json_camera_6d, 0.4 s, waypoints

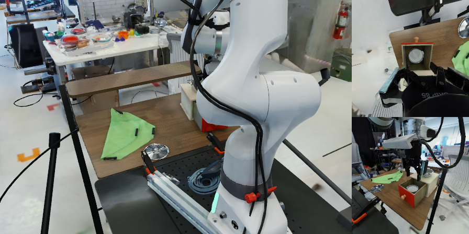R 141 -86 1281, -2 84 55, -96 13 -24, 71. Camera 743, 0 -85 -53
{"arm": {"position": [0.141, -0.086, 1.281], "rotation": [0.269, 0.534, -0.801, -0.963, 0.129, -0.237], "gripper": 0.071}}

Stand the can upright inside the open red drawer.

{"arm": {"position": [0.146, -0.136, 1.234], "rotation": [0.263, 0.513, -0.817, -0.965, 0.139, -0.224], "gripper": 0.091}}
